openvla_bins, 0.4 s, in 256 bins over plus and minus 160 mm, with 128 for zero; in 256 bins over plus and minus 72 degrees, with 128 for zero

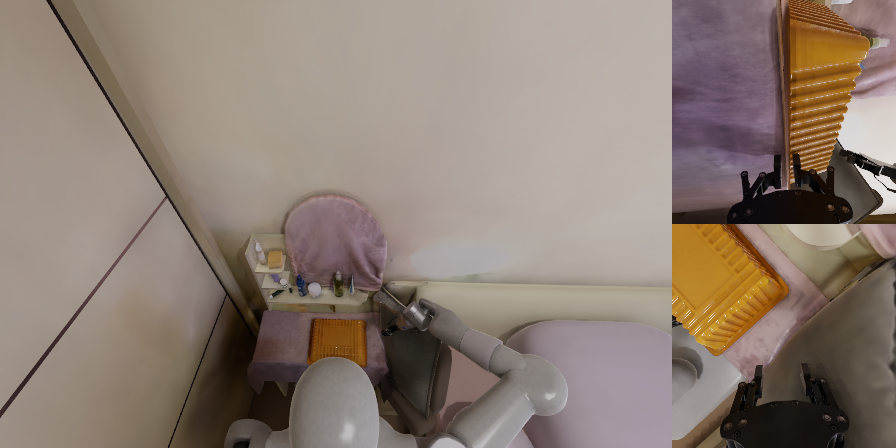R 219 440 1140, -26 48 84, 68 -53 51, 43. L 13 639 1183, 40 -66 64, -3 -70 -71, 13. Camera 1288, -3 -71 -71

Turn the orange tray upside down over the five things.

128 128 128 128 128 128 158 126 108 119 128 128 128 49
